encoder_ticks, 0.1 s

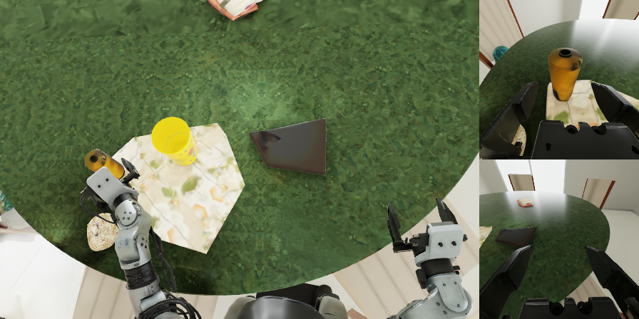R joints -27 -8 -32 -50 -24 72 67, 308 -204 160, 93 27 -26, 27 -96 -2, 82. L joints -16 40 35 -4 -46 41 34, 285 455 88, 60 71 -36, 76 -65 -1, 81. Camera 145 24 866, 27 16 -95, 19 -97 -11
1740,1962,1687,1482,1773,2867,2809,82,1861,2504,2441,2003,1527,2512,2438,81

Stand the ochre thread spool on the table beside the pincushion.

1740,1962,1687,1482,1773,2867,2809,82,1839,2517,2429,2060,1547,2484,2410,82
